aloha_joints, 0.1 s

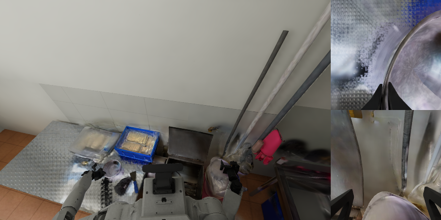R joints 27 -2 -43 128 -13 -31 28, 377 -514 303, 95 -13 -27, -14 -99 -1, 89. L joints -20 64 -4 -79 105 45 -4, 433 598 41, 39 -29 -87, 45 -77 46, 7. Camera -94 -22 1424, 70 0 -71, -4 -100 -3
[-0.354, 1.126, -0.069, -1.373, 1.839, 0.777, -0.074, 0.08, 0.475, -0.027, -0.756, 2.235, -0.230, -0.547, 0.493, 0.99]

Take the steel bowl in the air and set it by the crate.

[-0.349, 1.136, -0.080, -1.369, 1.841, 0.773, -0.075, 0.00, 0.475, -0.027, -0.756, 2.235, -0.230, -0.547, 0.493, 1.00]
